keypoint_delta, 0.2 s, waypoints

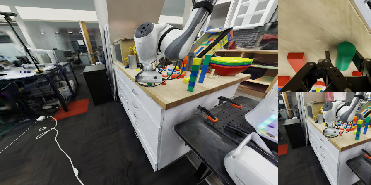R 70 229 566, 15 82 55, -96 0 26, 44. Camera 250, -3 47 88, 100 6 0

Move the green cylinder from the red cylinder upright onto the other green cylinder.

R496498502461500511539500489
